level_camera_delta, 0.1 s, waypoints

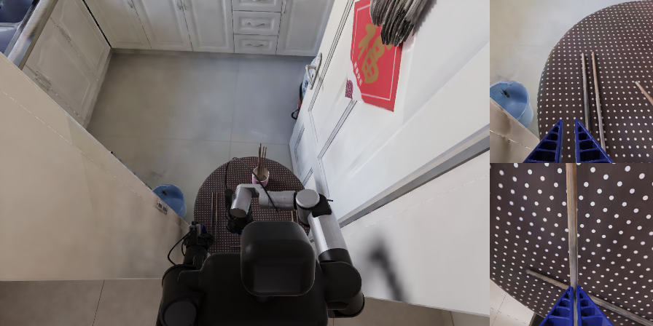R -31 1261 182, -8 96 -26, 88 19 43, 5. L -202 1183 203, -2 58 82, 100 0 2, 13. Camera 1314, -1 92 39, 100 1 0

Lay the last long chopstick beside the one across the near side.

R510499497499482501495 L499499500500500500499
